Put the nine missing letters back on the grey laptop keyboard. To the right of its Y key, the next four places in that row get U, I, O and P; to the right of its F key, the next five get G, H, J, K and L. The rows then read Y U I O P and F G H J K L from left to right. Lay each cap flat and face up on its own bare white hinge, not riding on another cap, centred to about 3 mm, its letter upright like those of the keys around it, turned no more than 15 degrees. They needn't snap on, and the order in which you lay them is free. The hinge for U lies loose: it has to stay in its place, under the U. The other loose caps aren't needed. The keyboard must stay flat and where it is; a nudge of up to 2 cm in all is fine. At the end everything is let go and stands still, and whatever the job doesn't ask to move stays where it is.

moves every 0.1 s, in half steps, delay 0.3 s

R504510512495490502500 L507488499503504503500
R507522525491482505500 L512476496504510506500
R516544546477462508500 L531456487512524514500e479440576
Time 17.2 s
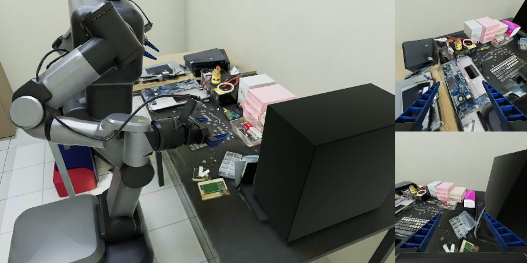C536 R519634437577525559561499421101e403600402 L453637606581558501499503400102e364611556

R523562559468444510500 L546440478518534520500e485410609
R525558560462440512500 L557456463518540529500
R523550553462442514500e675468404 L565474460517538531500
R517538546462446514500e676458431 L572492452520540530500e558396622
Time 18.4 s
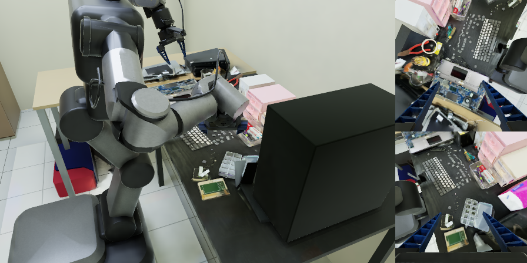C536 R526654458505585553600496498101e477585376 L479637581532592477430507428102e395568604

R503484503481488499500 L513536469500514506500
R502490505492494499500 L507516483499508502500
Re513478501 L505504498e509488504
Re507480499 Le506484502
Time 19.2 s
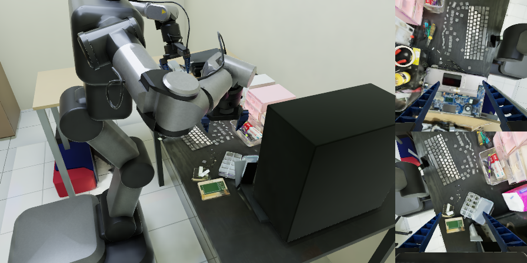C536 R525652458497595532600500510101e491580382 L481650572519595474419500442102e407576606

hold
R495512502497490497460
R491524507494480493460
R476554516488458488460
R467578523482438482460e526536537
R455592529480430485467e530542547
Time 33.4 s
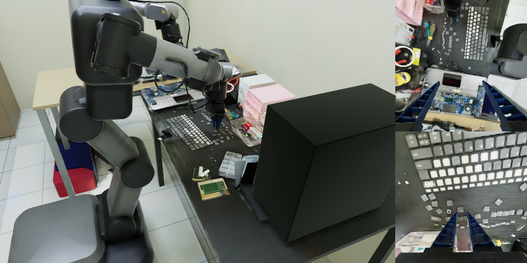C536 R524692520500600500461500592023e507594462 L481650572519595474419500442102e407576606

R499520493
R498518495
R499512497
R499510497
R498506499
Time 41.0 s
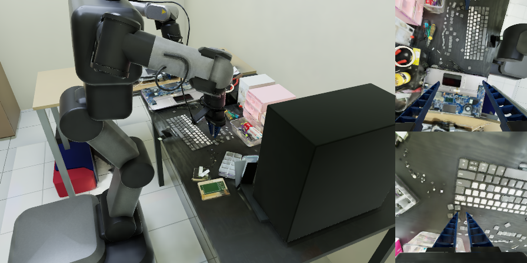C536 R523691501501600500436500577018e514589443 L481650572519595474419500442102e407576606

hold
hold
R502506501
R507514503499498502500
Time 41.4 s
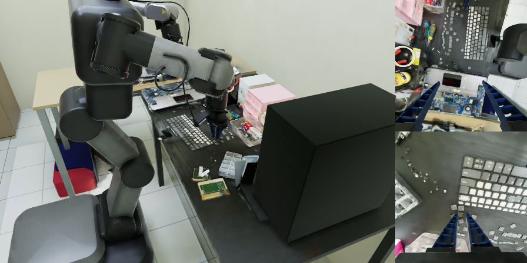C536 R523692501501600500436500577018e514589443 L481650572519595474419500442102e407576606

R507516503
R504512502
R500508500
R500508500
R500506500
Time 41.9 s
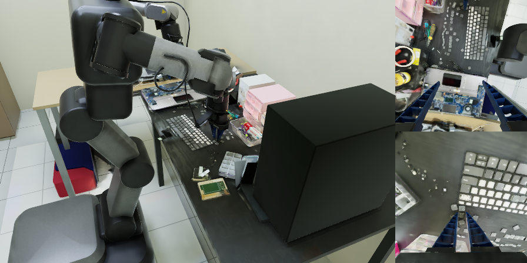C536 R524694501500600500436500577018e514591444 L481650572519595474419500442102e407576606

hold
hold
hold
hold
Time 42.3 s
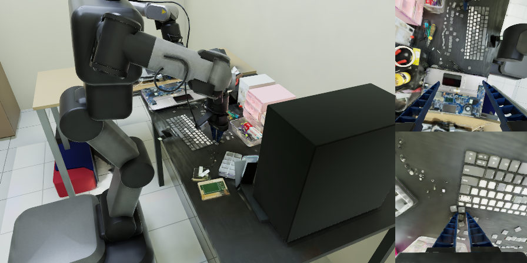C536 R524695501500600500436500577018e513591445 L481650572519595474419500442102e407576606

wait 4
R500502500
hold
hold
hold
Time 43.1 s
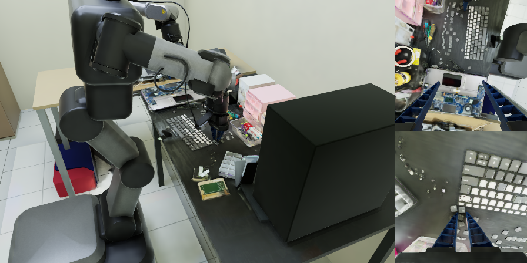C536 R524696501500600500436500577018e513591445 L481650572519595474419500442102e407576606

hold
R500502500
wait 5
R498500499
R497498497
R495498496
R494500493
R493500495
R495500496
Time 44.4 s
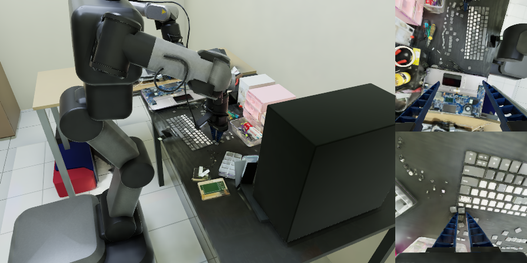C536 R524696501500600500436500577018e513591445 L481650572519595474419500442102e407576606

hold
R499502497
hold
hold
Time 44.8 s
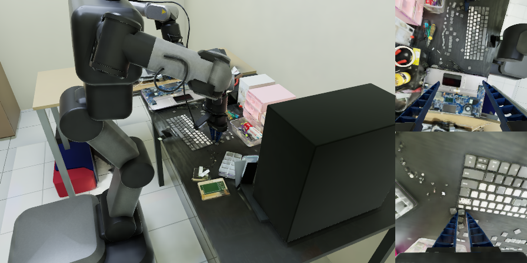C536 R523696500500600500436500576018e513591444 L481650572519595474419500442102e407576606

hold
hold
R501500498500500500493
R501502498500500500493
R500502500500500500495
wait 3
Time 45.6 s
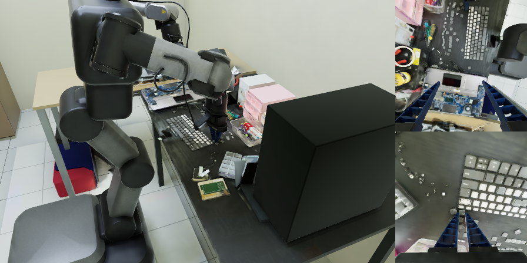C536 R523696500500600500436500577014e513591443 L481650572519595474419500442102e407576606

R501496498
R501490498
R491478507
R482470518501502498500
R442470551504510495500
R408472574505516493500
R385484588506512496500
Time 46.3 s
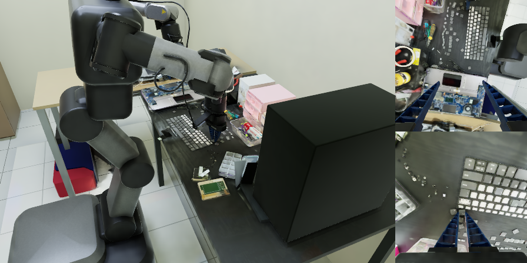C536 R520693501500600499437500577014e513591445 L481650572519595474419500442102e407576606

R388496586505514493500
R408506570504510495500
R425510555503506497500
R462514528501506498500
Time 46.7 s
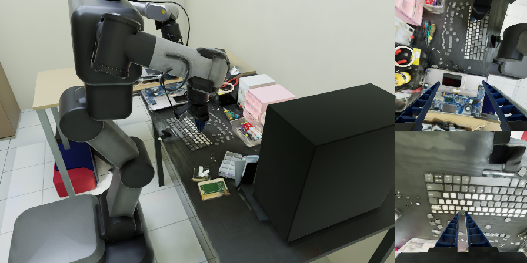C536 R501690516506600502449501586014e510593454 L481650572519595474419500442102e407576606

R479512513
R499506502
hold
hold
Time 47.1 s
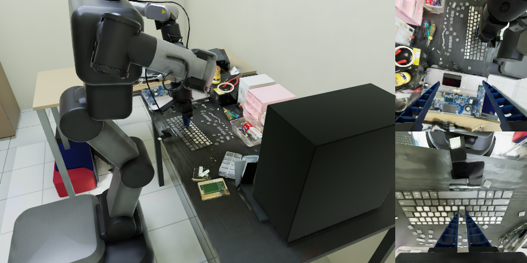C536 R491692523507600503452500588014e505596463 L481650572519595474419500442102e407576606

hold
R499504502
R497508501
R498510499
R500510500
R500508500
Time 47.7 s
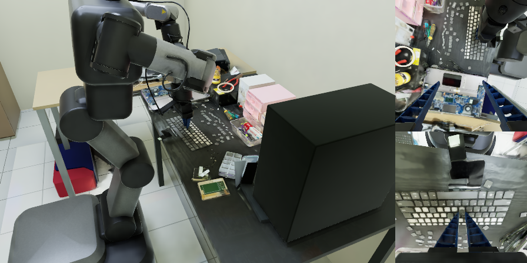C536 R491693524507600504452500588014e504597463 L481650572519595474419500442102e407576606

R500504500
hold
hold
hold
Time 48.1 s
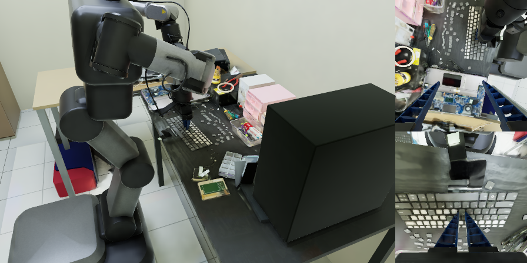C536 R491695523507600504452500588014e504598463 L481650572519595474419500442102e407576606

hold
R500500500501500498506 L500500500500500500460
R500500500501500498506 L500500500500500500460
L500500500500500500460
L500500500500500500460
L500500500500500500468
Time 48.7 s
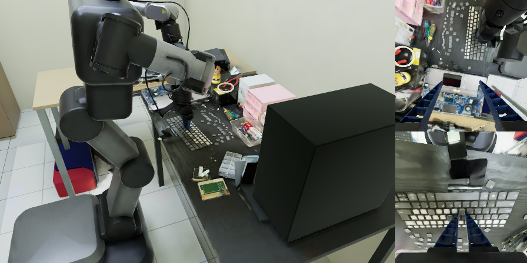C536 R491695524508600504452500588018e504598463 L481650572519595474419500442069e407576606

L500500500500500500484
hold
hold
hold
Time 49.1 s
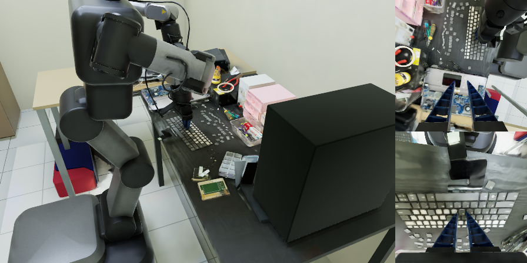C536 R491695524507600504452500588019e504598463 L481650572519595474419500442025e407576606

hold
R500494500
R500490500
R505482489
R510474476
R523464436499500502500 Le503484503
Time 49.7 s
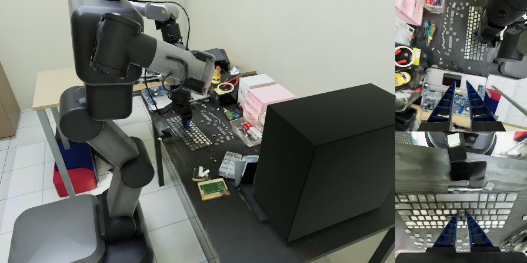C536 R490694523507600504451500587019e505597462 L481650572519595474419500442024e407575606

R533456401 Le503482503
R540456383499502502500e550446391
R538458379498502504500e539442386
R539462375
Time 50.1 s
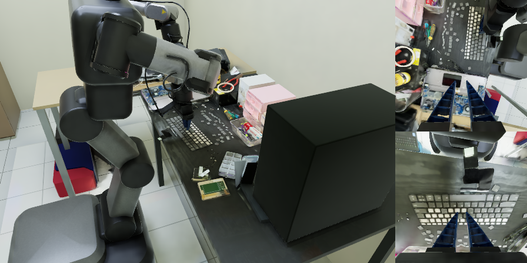C536 R493688511506600503452500587019e510592451 L481650572519595474419500442024e407574606

R537464375499500502500
R536468372
R537468370497502503500
R536470372
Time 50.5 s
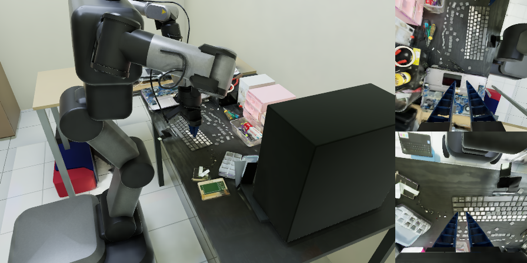C536 R501680486504600503451500587019e516581427 L481650572519595474419500442024e407574606

R538468373499502502500e451444380
R535470374498502504500e439444388 Le502488501
R534472378497506503500 Le502486501
R531476400
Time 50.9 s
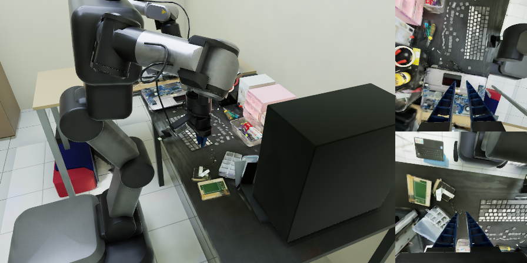C536 R508674459502600501450500587019e510569403 L481650572519595474419500442024e407573606

R525482419
R516490450 L497514497501498503500
R509494473 L494528493505498504500
R503498493 L487562484511496511500
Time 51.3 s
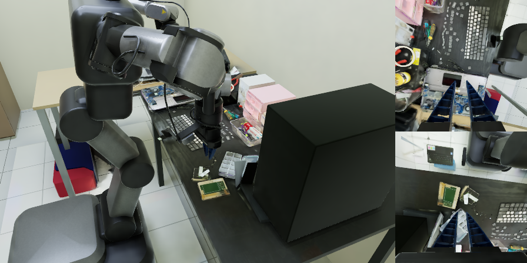C536 R513669439500600500451500587019e501559388 L481650572519595474419500442024e408573606

R503500497 L482588475515494515500
L480602466517496516500
L481602468518496514500
L480600470516494513500
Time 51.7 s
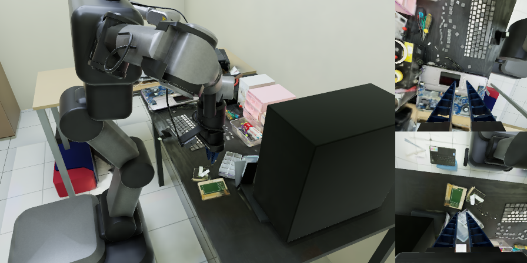C536 R514668436501600500452500588019e498557385 L479662570513598482422499438024e412580604

L479598472515494515500
L483582478512496512500e543538475
L490566483510498508500e538522481
L497538497507500505500
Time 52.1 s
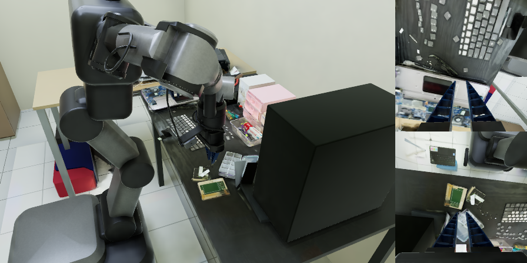C536 R515668436501600500452500588019e498557385 L475683565504600496425500434024e420594599

L497518497
L501506503
Le507490505
Le507488505
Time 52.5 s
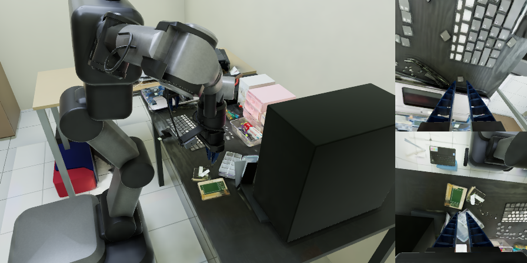C536 R515668436501600500452500588019e498557385 L474692563500600500426500433024e425599596

L498500504
hold
hold
hold
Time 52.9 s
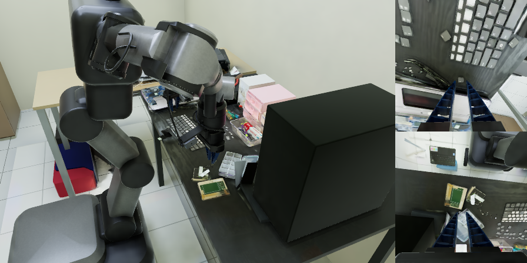C536 R515668436501600500452500588019e498557385 L474692562500600500426500433024e426599596

hold
hold
hold
L497508501
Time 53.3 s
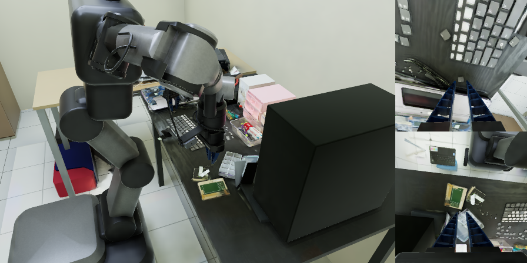C536 R515668436501600500452500588019e498557385 L474692563500600500426500433024e426598596

L497518501
L497520503
L496516500
L498510499e507492503
L496508498e509490504
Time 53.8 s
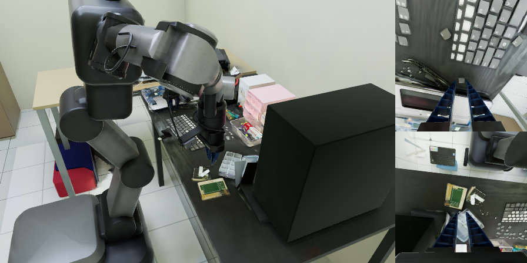C536 R515668436501600500452500588019e498557385 L474694563500600500426500433024e426599596

L501504503
L499504502
hold
hold
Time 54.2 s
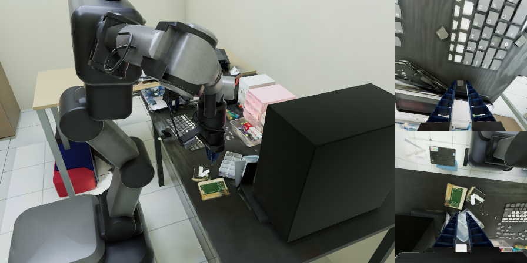C536 R515668436501600500452500588019e498557385 L473696563500600500426500433024e427598596

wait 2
L499502502500498500488
L499504502500498500488
L498504499500500500493
L497504501
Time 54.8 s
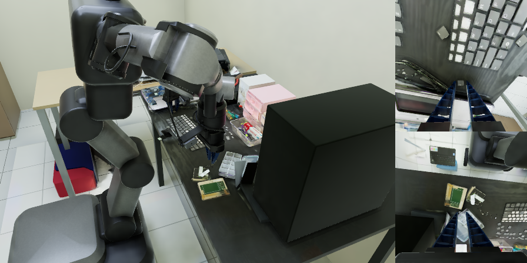C536 R515668436501600500452500588019e498557385 L474696563500600500426500433019e427598596

L497504501
L497504501
L497498501
L497492501
L503482488
L510476476500502500500e523486501
L535472432501510498500e555500482
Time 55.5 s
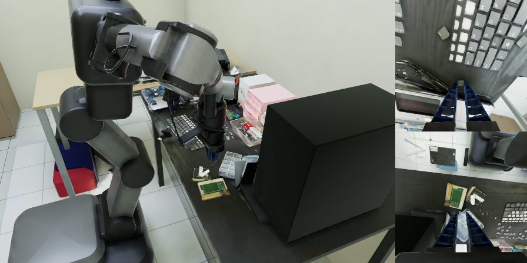C536 R515668436501600500452500588019e498557385 L473695563500600500426500433014e429598596

L549472399501516498500
L558478372498520499500
L558486377498520499500
L557494379499518497500
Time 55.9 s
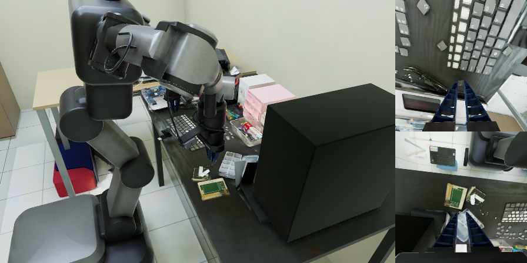C536 R515668436501600500452500588019e498557385 L478691551500600500423500436014e437599591

L555500384501516498500e591502412
L545506404500514500500e577490424
L537508427501512498500
L521510461502506501500
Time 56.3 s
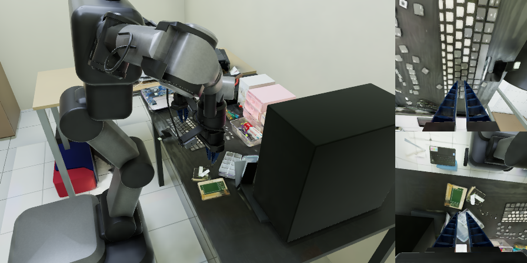C536 R515668436501600500452500588019e498557385 L489690525500600500416499446014e453604577

L508508482
L503504497e516480498
Le514480502
L505496504
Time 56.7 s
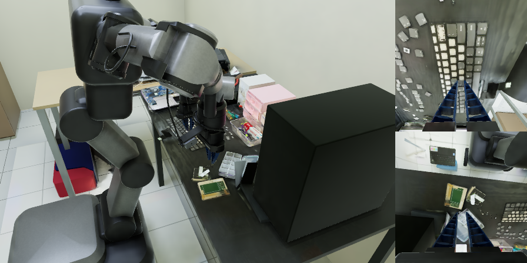C536 R515668436501600500452500588019e498557385 L494692516500600500413500451014e462603566

hold
hold
hold
hold
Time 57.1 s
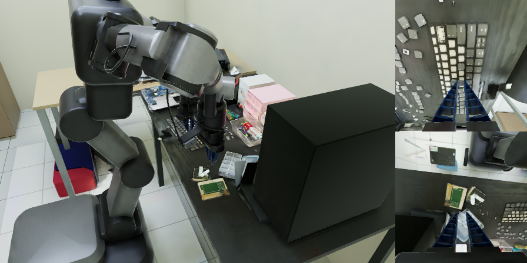C536 R515668436501600500452500588019e498557385 L494692515500600500413500451014e463601566

hold
L497504501
L496508500
L496512500
L496512498e511484500
L498510499e515478500
L503504503
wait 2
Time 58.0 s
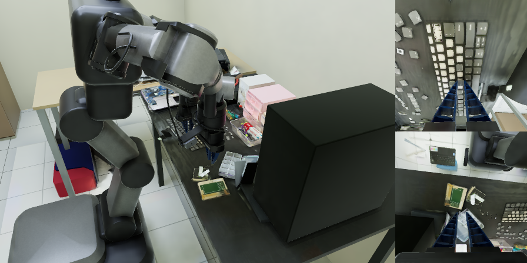C536 R515668436501600500452500588019e498557385 L493694515499600500413499451014e464600566

hold
hold
L500500500500500500507
L500500500500500500507
hold
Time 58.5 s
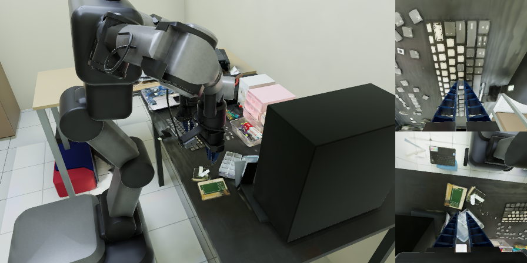C536 R515668436501600500452500588019e498557385 L493694515500600500413500451014e465599566

hold
hold
hold
L500494500
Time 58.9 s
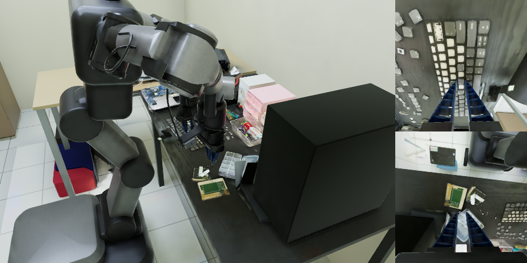C536 R515668436501600500452500588019e498557385 L493694516500600500413500451020e465599566

L500490500
L511482494497498497500
L522474488496494494500
L561474463486482486500e516482492
L596480442479472478500e516492478
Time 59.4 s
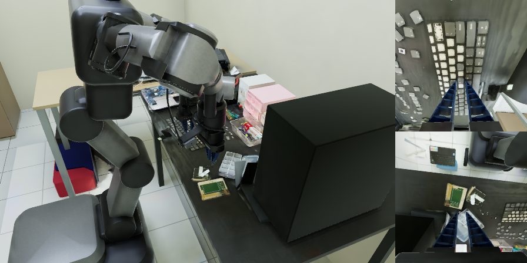C536 R515668436501600500452500588019e498557385 L494692515500600500413500451020e466598565

L609490437477470477500
L606500434475468481500
L585510447478474486500
L565516458483480489500
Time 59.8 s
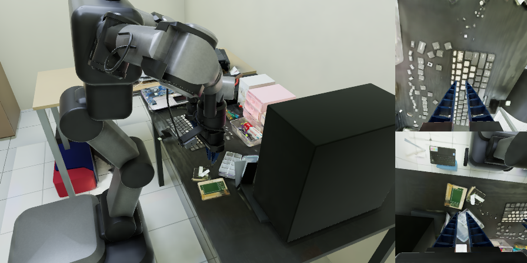C536 R515668436501600500452500588019e498557385 L511688505515598488423503436020e468597563

L535516478492488494500
L511512489496496498500
L503508499
L501504498
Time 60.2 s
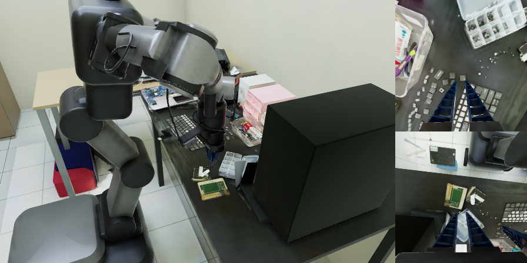C536 R515668436501600500452500588019e498557385 L525691496525595479434501425020e468600556

hold
hold
hold
hold
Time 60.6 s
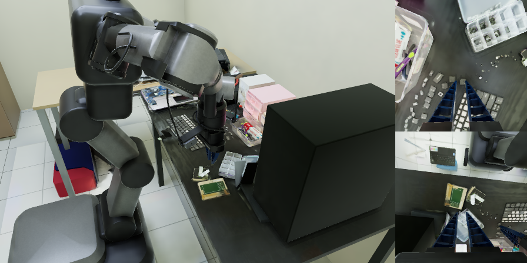C536 R515668436501600500452500588019e498557385 L526691496525594479435501424020e468601555

L497508497498500499505
L493516495500502500505
L493518497
L494514498
L497510501
L497508501
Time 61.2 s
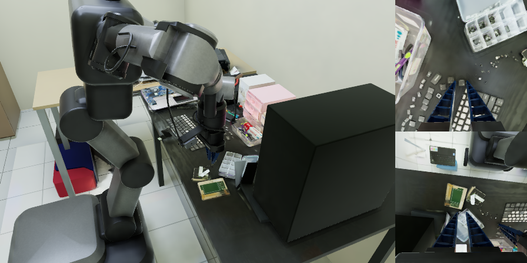C536 R515668436501600500452500588019e498557385 L525693495525594478434500425025e468602554

L500506500
L500504500
hold
hold
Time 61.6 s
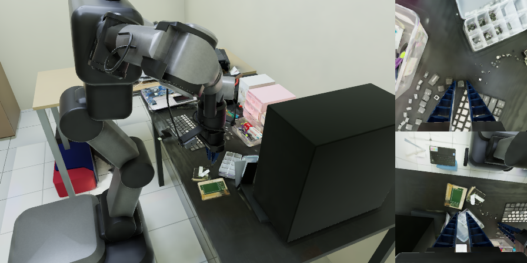C536 R515668436501600500452500588019e498557385 L525695495525594478434501425025e467603553

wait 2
L497502501
hold
L497502501
L500504500
hold
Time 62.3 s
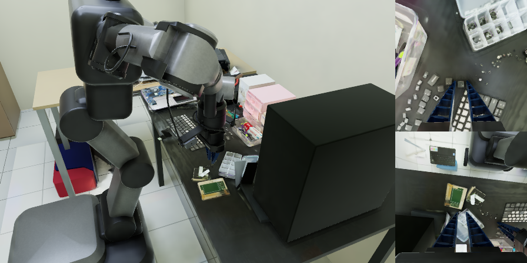C536 R515668436501600500452500588019e498557385 L525695495525594479434500425025e467603553

hold
hold
hold
hold
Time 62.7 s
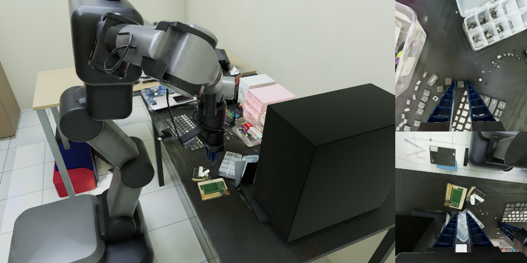C536 R515668436501600500452500588019e498557385 L525696495525594478434500425025e467603553

L499502502
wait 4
L499502502500500500487
L499504502500500500488
L499504502500500500493
L500504504
L498504504
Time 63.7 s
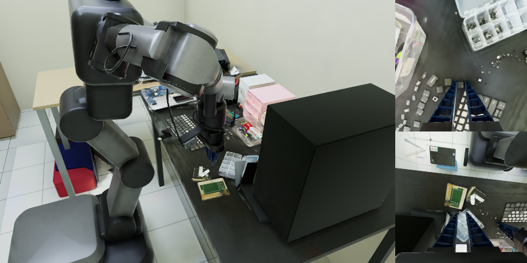C536 R515668436501600500452500588019e498557385 L525696494525594478434500425014e467603553

L498502504
L498496504
L498492504
L493482506504510502500
L491474505506520502500
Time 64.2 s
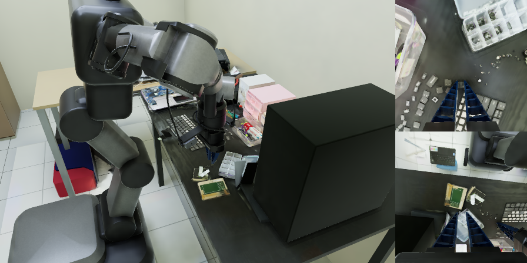C536 R515668436501600500452500588019e498557385 L525696495525594478434500425014e467603553

L478474512510550502500
L464476519516576504500
L459480526513582505500
L460482522511584505500
